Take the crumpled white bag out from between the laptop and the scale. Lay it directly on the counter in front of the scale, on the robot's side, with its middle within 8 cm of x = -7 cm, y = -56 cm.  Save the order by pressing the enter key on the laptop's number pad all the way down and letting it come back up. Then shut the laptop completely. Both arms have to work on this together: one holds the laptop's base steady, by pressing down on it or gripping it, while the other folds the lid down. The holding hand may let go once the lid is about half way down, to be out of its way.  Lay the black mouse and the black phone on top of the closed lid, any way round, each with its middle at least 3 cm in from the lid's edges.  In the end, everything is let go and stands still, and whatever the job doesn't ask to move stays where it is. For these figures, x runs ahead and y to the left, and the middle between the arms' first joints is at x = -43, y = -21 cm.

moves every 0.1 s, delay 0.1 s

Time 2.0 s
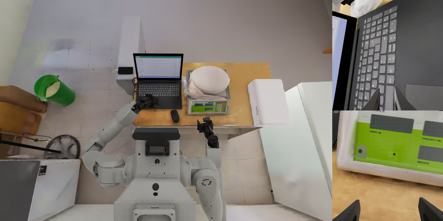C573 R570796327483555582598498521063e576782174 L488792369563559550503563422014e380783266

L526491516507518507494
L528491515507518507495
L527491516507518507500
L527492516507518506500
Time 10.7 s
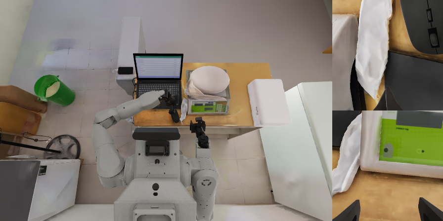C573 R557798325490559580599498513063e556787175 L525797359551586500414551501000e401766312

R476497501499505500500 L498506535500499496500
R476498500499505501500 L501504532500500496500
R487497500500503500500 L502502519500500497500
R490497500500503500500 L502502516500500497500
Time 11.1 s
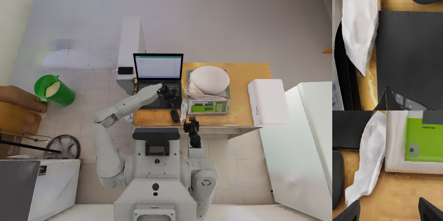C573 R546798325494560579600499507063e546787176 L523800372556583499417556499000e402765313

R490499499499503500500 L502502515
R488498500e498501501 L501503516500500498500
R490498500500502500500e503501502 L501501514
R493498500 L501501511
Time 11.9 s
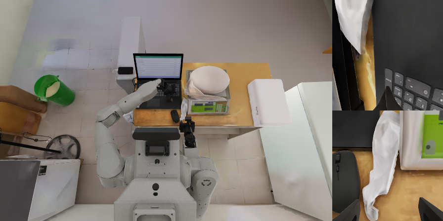C573 R541798325499563578600499502063e543787176 L523802381560580499420560499000e405764315

R494498500 L501501507
R498499500 L502501503
L503499501
L503499500e499496502
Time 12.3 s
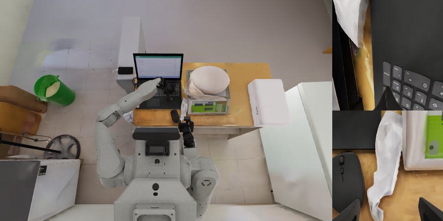C573 R539797325499562578600500501063e543788176 L523802383560580499420560499000e406764315

L502499500
hold
hold
hold
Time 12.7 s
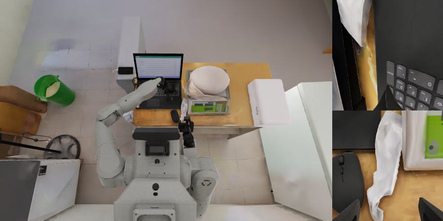C573 R539797325499562578600500501063e543788177 L524801383560580499420560500000e406763316

hold
R499506509497501500495
R498504512498501500495
R500503507494500499490e625514544
R500500502495500500493e631508538
R499508507486498499500e665511575
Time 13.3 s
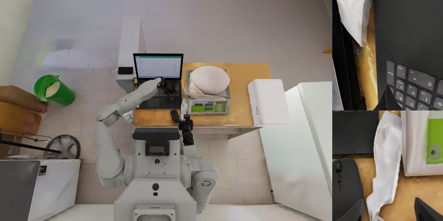C573 R538798328500564577600501499052e546791182 L524801383560580499420560500000e406763316

R502515516481497498500e664511600
R503515515481497498500e640508594
R503516511482497497500e619504583
R508517507484497495500e597500569
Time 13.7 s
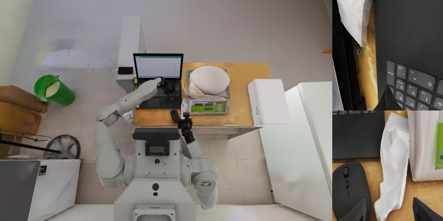C573 R536797331498567574600505499050e567794191 L524801383560580499420560500000e406763316

R509514505487497495500e576497555
R509510503490498495500e555496541
R507506503494498496500e534496526
R504500504
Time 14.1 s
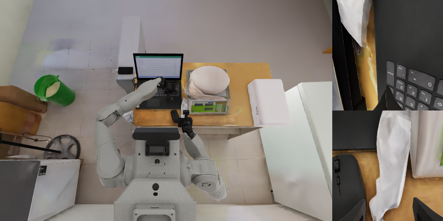C573 R537801332499576565600501501050e586795204 L524801383560580499420560500000e406763316

hold
R498502499
R498502499
R498502499
R499501499
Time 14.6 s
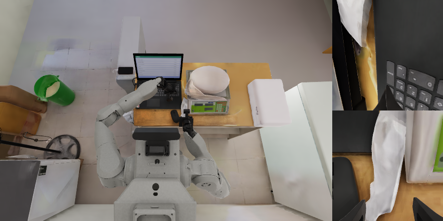C573 R539801333500575566600499502050e590794207 L524801383560580499420560500000e406763316

hold
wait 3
R499506505
R498512511500500499500
R498515512
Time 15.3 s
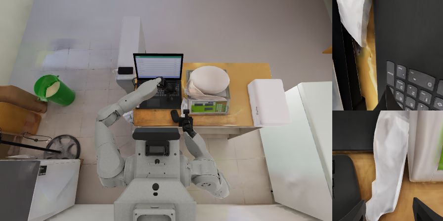C573 R538803333499576565600500502050e590794208 L524801383560580499420560500000e406763316

R500512512
R501506507
R501507504
R501507504
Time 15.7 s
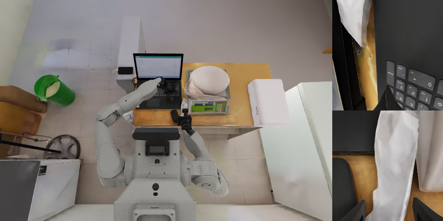C573 R537808336499576565600500502050e590795210 L524801383560580499420560500000e406763316

R501508504
R501505503
R501503502
R501504501
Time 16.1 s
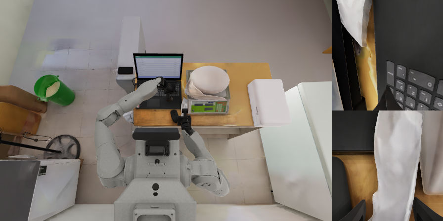C573 R537811337499576565600500502050e591795210 L524801383560580499420560500000e406763316

R501506501
R501507501
R501505501
R501504500
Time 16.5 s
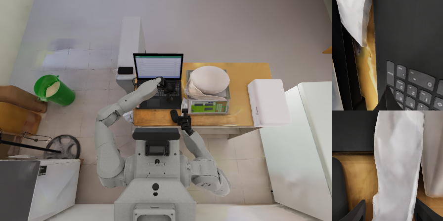C573 R537812337499575566600500501050e592794210 L524801383560580499420560500000e406763316

R502504500
R502504500
R502504500
R502504500
R502504500
R501504500
R501503500499500499494
R502503500499500499494
R502503500499500499488
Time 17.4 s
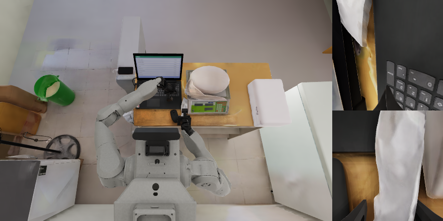C573 R536812337498575566600501502046e592794211 L524801383560580499420560500000e406763316

R503503500499500498488
R504503500499501498488
R505503499499501498488
R505504499499501498488
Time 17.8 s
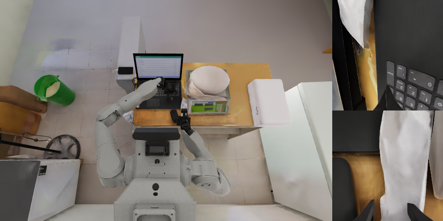C573 R535812337497575566600502503029e592794211 L524801383560580499420560500000e406763316

R504504498499500498488
R504504498499500498488
R503504498499500498494
R503504498499500499494
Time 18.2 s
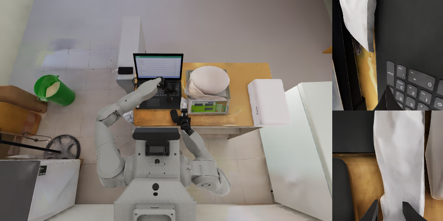C573 R535812338498575566600501502024e592794211 L524801383560580499420560500000e406763316

R504502491500500499494
R505500482500500499504
R504499475
R502498474
